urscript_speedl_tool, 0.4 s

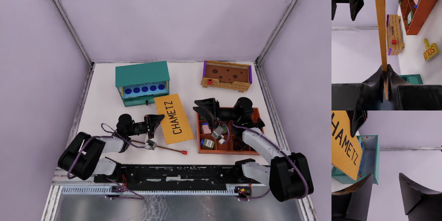R 119 692 405, -100 0 3, 0 -100 0, 52. L -36 794 404, 98 7 20, -6 100 -7, 6. Camera 954, -2 87 49, 100 2 0

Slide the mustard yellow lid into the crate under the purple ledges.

speedl(in_tool([0.000, 0.000, 0.000, 0.00, 0.00, 0.00]), a=5) # right
rq_move(107) # right
speedl(in_tool([0.004, -0.142, -0.022, 0.01, -0.02, -0.01]), a=5) # left
rq_move(255) # left
